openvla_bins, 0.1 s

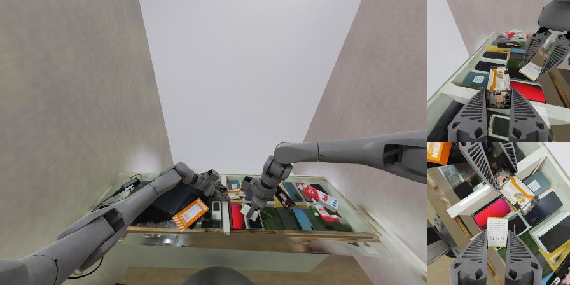R 196 364 651, -11 81 58, 60 -41 69, 55. L 77 313 749, 74 51 45, 17 50 -85, 69. Base. Camera 662, 0 -87 -50

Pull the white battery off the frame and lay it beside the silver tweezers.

128 128 128 128 128 128 94 128 128 128 128 128 128 61 128 128 128
